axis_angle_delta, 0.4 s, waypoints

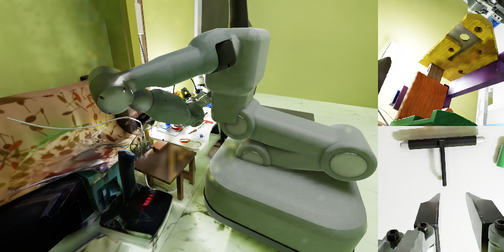R 328 -339 89, -2 0 -100, 3 100 0, 23. L 248 -56 247, 51 -86 -6, -51 -25 -82, 101. Camera -223 800 567, 44 -77 -46, -87 -49 -1

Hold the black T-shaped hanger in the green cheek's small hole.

right position: -0.1 -0.7 -0.7; rotation: -0.90 0.00 0.44 0.5; gripper: 2.3
left position: 0.0 0.0 0.0; rotation: -0.02 -0.49 -0.87 0.1; gripper: 10.1
